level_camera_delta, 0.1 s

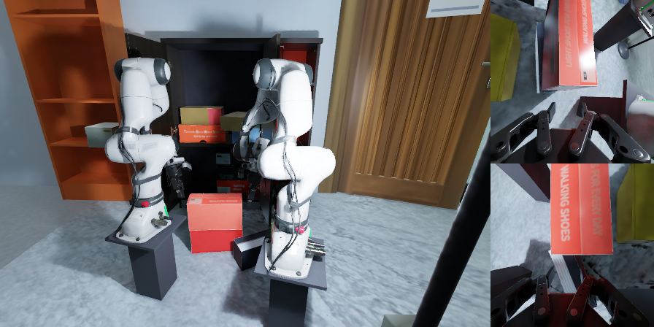R 22 606 1082, -22 95 -21, 0 22 98, 57. L -351 588 1127, 33 82 -47, -1 -50 -87, 57. Camera 921, 0 33 94, 100 -1 0

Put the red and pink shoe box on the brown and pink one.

R492511531505493501499 L504538486492491496499
